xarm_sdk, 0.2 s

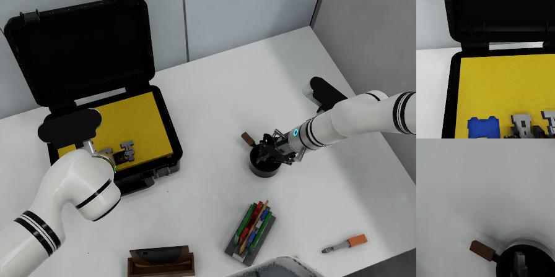R 411 -253 48, 32 25 -91, -70 -58 -41, 8. L 490 94 120, 55 -1 -84, -2 -100 0, 25. Camera 90 12 841, 45 -17 -88, -35 -94 0
right.set_servo_cartesian([411.0, -252.5, 47.8, -156.0, -0.4, -50.4])
right.set_gripper_position(112)
left.set_servo_cartesian([490.3, 93.8, 119.5, 179.9, -33.1, -0.8])
left.set_gripper_position(341)

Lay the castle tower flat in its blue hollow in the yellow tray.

right.set_servo_cartesian([410.1, -252.3, 40.6, -156.1, -0.2, -50.8])
right.set_gripper_position(0)
left.set_servo_cartesian([490.2, 93.8, 116.3, 179.8, -33.1, -0.7])
left.set_gripper_position(160)
